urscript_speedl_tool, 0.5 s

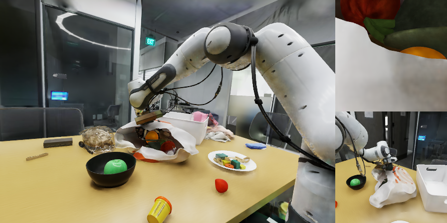R -66 282 821, 31 94 18, -90 35 -27, 74. Camera 339, 1 13 99, 100 -8 0

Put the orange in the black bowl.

speedl(in_tool([0.000, 0.000, 0.000, 0.00, 0.01, 0.00]), a=5)
rq_move(165)
